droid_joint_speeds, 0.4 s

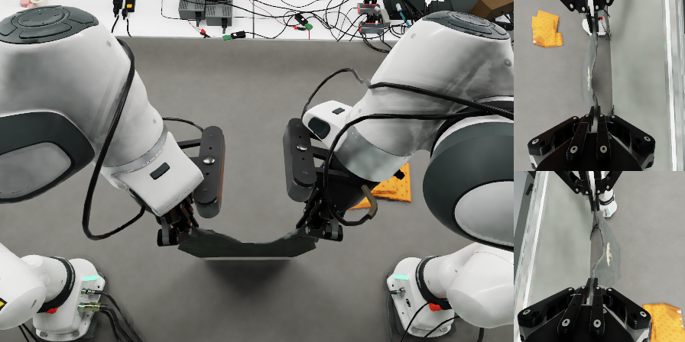R joints 37 -31 21 -119 35 92 -30, 62 -93 509, -33 28 -90, 94 0 -34, 11. L joints -34 -31 -26 -115 -30 87 30, 62 100 509, -25 -17 -95, -97 0 26, 11. Camera -49 4 1023, 39 -3 -92, -1 -100 3

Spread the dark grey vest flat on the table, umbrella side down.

[0.00, 0.00, 0.00, 0.00, 0.00, 0.00, 0.00, 1.00, 0.01, -0.02, 0.00, -0.01, 0.00, 0.00, 0.01, 1.00]
